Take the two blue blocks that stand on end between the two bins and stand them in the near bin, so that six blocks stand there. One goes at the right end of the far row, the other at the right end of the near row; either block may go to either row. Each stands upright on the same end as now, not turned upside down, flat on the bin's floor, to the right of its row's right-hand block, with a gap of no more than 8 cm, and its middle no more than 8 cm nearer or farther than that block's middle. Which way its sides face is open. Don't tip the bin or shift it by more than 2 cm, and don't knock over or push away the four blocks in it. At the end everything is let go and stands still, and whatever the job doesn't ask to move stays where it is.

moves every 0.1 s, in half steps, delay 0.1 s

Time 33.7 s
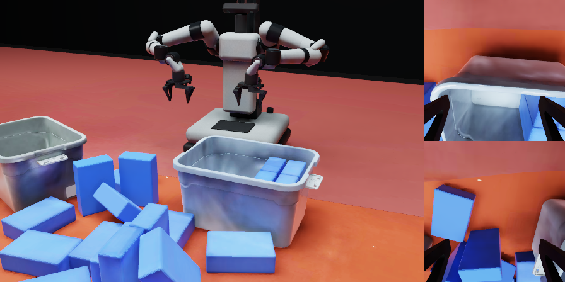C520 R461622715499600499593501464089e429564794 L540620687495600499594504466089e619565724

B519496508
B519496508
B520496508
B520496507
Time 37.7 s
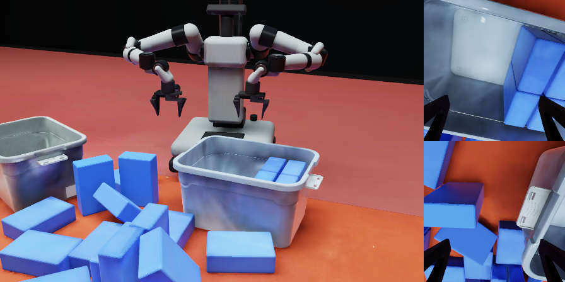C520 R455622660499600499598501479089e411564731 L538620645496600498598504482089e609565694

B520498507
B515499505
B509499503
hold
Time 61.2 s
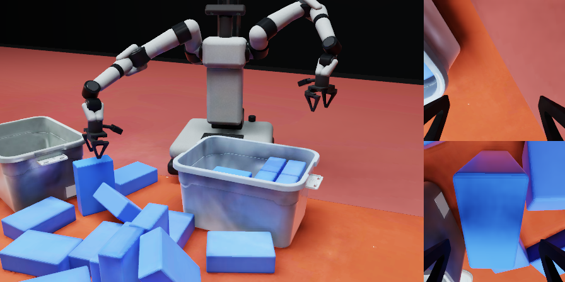C520 R382658639491600496555501417089e420569707 L612618670500600499576500565089e605516736

R502508502
hold
hold
hold
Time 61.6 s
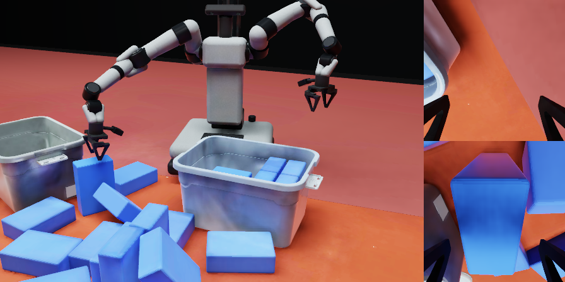C520 R383659639492600496555501417089e420569706 L612618670500600499576500565089e605516736

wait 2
R487504496495500507500
R472506492490500512500
R473504496492500511500
R476502504495502509500
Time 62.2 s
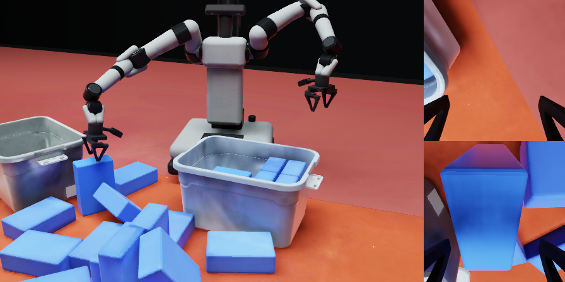C520 R380659638487599491555499417090e420570707 L612618670500600499576500565089e605516736

R488516500499502506500
R496532499
R502548500
R508552501
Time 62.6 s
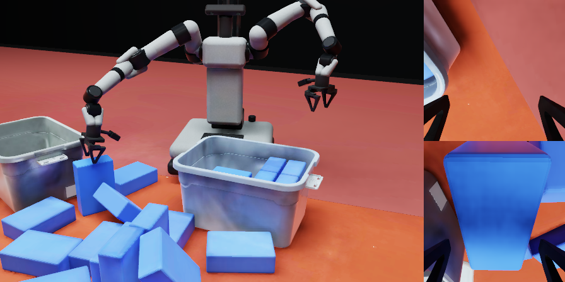C520 R377664638484598490554501416090e420573707 L612618670500600499576500565089e605516736

R509544503
R508536501
R504524501
R504520501
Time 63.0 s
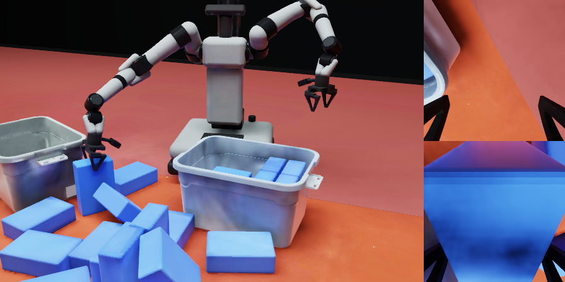C520 R378670638484598491554501416090e422578704 L612618670500600499576500565089e605516736

R504512501500500498460
R502506502500500498460
R502502500500500500460
R502502502500498500460
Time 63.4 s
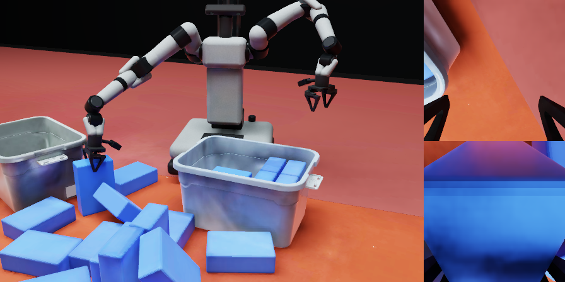C520 R378671638484598490554500416067e423580704 L612618670500600499576500565089e605516736

R500502500500500500460
R502502500500500500460
R502482502
R502460500
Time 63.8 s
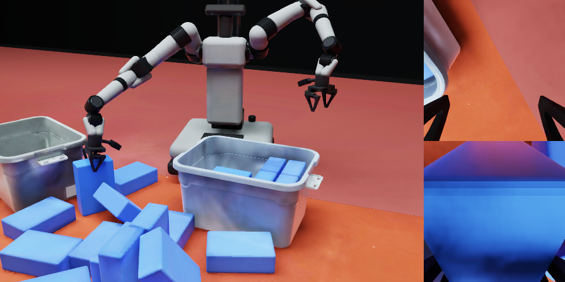C520 R378671638485598491555501416067e422577705 L612618670500600499576500565089e605516736

R495418497
R485384494
R475354482493502505490e465416546
R473352482493502505490e471424545
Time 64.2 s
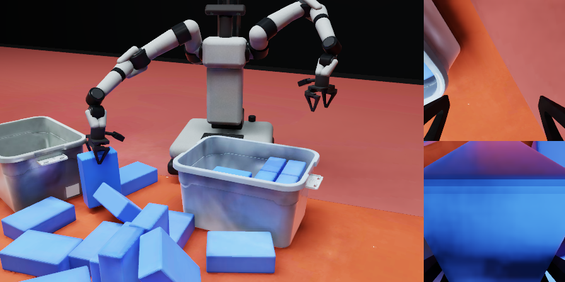C520 R381660640487599493556502417067e419569708 L612618670500600499576500565089e605516736

R483380495
R489400498
R493440497
R495470495
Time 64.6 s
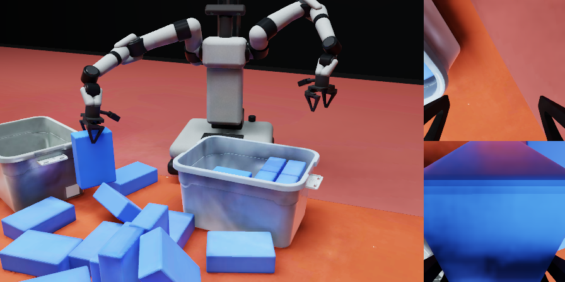C520 R378639638486599491555500416067e416558714 L612618670500600499576500565089e605516736

R498490498
R500492498
R500492498
R500492498
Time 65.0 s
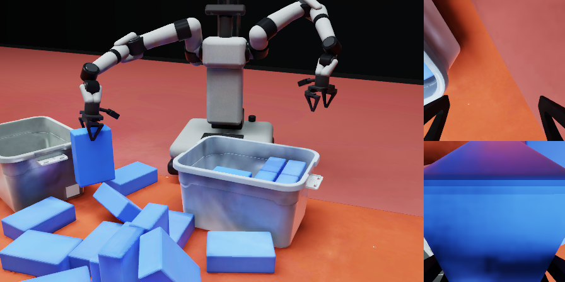C520 R378638638485599491555500416067e416557715 L612618670500600499576500565089e605516736

R498492498
R498494498
R498494498
R500494498
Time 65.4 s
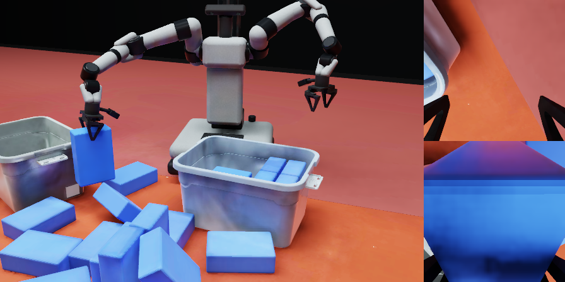C520 R378638638485598491555500416067e416557715 L612618670500600499576500565089e605516736

hold
hold
hold
hold
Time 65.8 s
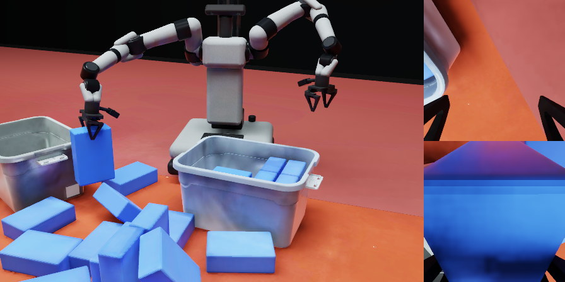C520 R378637638485598491555500416067e416555715 L612618670500600499576500565089e605516736

R500474500
R502444500500496500490
R512406496498482500490
R520384497496472501490
R542384497496466501490
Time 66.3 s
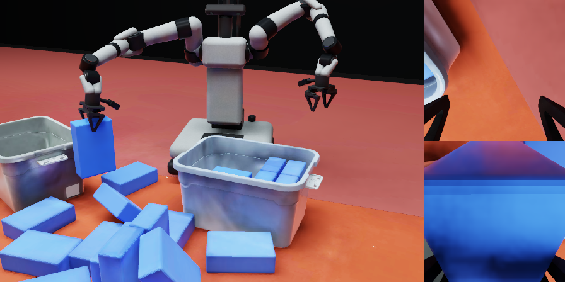C520 R381624639487599490564501423067e416550718 L612618670500600499576500565089e605516736

R556392497498464500490
R575412500500462500490
R585428500500462502490
R581448501500466502490
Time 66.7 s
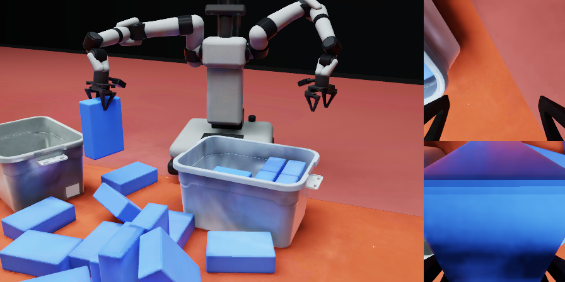C520 R396605639490599486582501442067e417541722 L612618670500600499576500565089e605516736

R571460500498470500490
R561472504500474500490
R563480504500474500490
R571480500500472498490
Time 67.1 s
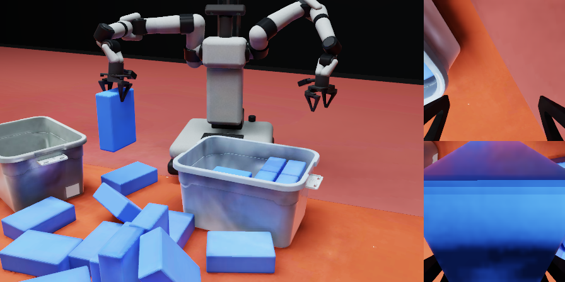C520 R409599639491598484591502459067e417537724 L612618670500600499576500565089e605516736

R569482499500474498490
R569488499500474500490e498502498
R577492499500470498490e497506496
R571494500500472498490
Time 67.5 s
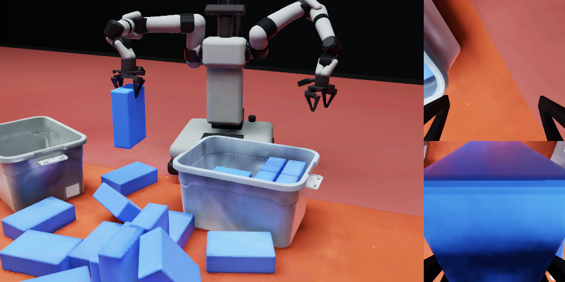C520 R424596639494598483597502478067e418536724 L612618670500600499576500565089e605516736

R565500501500474500490
R575500498500470500490
R573500498500472498490
R570498496500472498490
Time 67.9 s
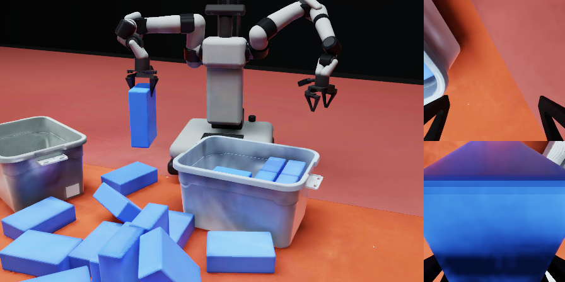C520 R437596640498599483600501495067e418537722 L612618670500600499576500565089e605516736

R571498498500470500490
R568500497500472500490
R574498496500472498490
R574498496498472498490
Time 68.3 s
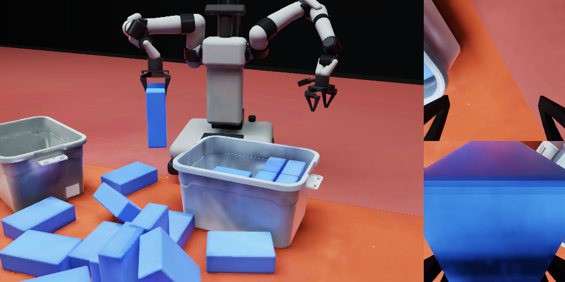C520 R449596640501599483599501513067e420538718 L612618670500600499576500565089e605516736

R571498498498472498490
R573500500500472498490
R571502498500472500490
R571502498500472500490
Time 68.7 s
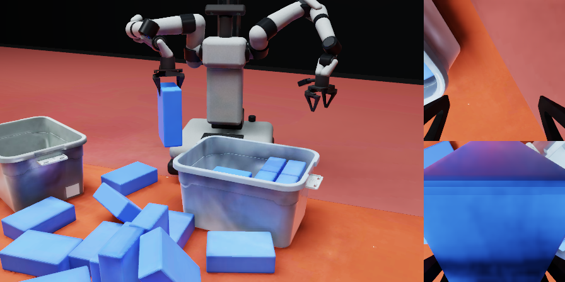C520 R463596640504598483595501531067e422540713 L612618670500600499576500565089e605516736

R573502500500472500490
R575502498500470500490
R575502500500472500490
R577500497500472498490e532504462
